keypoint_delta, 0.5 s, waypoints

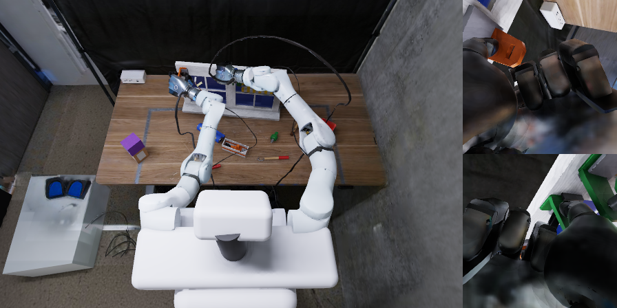R -48 993 938, 1 62 78, 97 17 -15, 4, tips -16 -154 238, -18 -167 239, -5 -142 145, 20 -138 143, 37 -147 131. L -268 1007 968, -8 45 89, -100 2 -9, 5, tips -37 159 225, -38 174 223, -20 155 132, 0 156 130, 15 166 116. Camera 1308, -1 89 46, 100 2 0

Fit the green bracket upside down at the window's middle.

R498513499500501501509501499t499502501i500499501r500500500 L499504499496501500505501501t500500500i500501501
